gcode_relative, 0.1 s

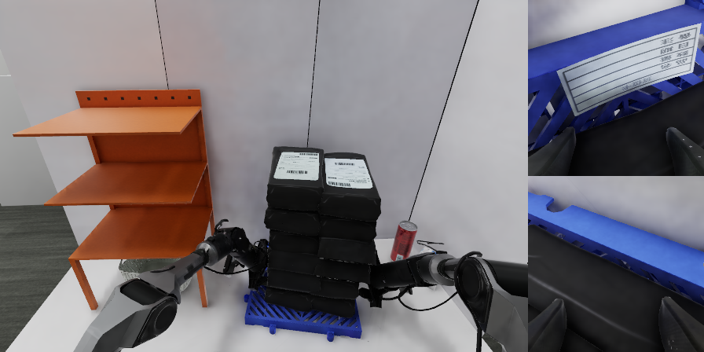R 448 -288 77, 54 42 -73, -84 17 -52, 59. L 500 -50 58, 27 -47 -84, 88 -24 42, 58. Camera -90 -22 683, 89 -2 -45, -3 -100 -1

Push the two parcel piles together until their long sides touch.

T1 G91 G1 X-0.5 Y-2.8 Z0.1 A0.1 B-0.3 C-0.2 S60.0
T2 G91 G1 X0.2 Y1.2 Z0.4 A0.0 B0.0 C0.0 S58.2
